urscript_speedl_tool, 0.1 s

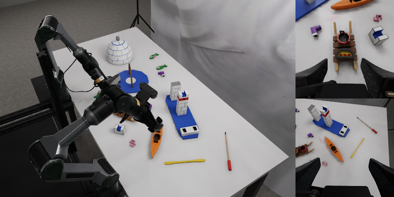R 8 713 654, 45 81 38, 64 0 -77, 100. L -161 938 973, 53 77 -35, -54 0 -84, 69. Camera 1009, 0 69 73, 100 0 0

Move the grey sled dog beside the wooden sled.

speedl(in_tool([0.000, 0.000, 0.000, 0.00, 0.00, 0.00]), a=5) # right
rq_move(0) # right
speedl(in_tool([0.000, 0.000, 0.000, 0.00, 0.00, 0.00]), a=5) # left
rq_move(75) # left
